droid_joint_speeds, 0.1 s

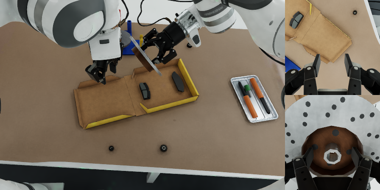R joints 1 22 19 -97 55 94 63, 481 -2 240, -50 75 -44, -84 -54 5, 73. L joints -18 -18 -23 -117 -6 98 86, 351 111 303, -4 3 -100, -85 52 5, 50. Camera -9 7 837, 49 -1 -87, 4 -100 4

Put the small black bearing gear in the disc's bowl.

[0.10, -0.19, -0.05, -0.11, -0.31, 0.25, 0.25, 0.00, -0.05, -0.24, -0.12, -0.42, -0.13, 0.19, -0.53, 0.42]
